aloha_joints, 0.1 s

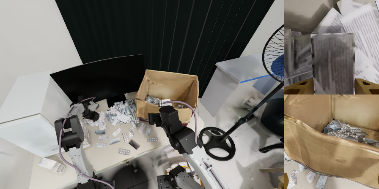R joints 23 51 66 -47 18 13, 270 -168 324, 85 4 -52, 4 -100 -2, 94. L joints 12 126 98 -49 9 31, 470 307 44, 26 -9 -96, -33 -94 0, 40. Camera -94 -46 875, 68 -4 -73, -9 -100 -2
[0.209, 2.196, 1.712, -0.849, 0.154, 0.534, 0.42, 0.408, 0.896, 1.145, -0.828, 0.312, 0.219, 1.00]

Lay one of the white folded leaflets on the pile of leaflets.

[0.209, 2.196, 1.712, -0.849, 0.154, 0.534, 0.34, 0.408, 0.896, 1.145, -0.828, 0.312, 0.219, 1.00]
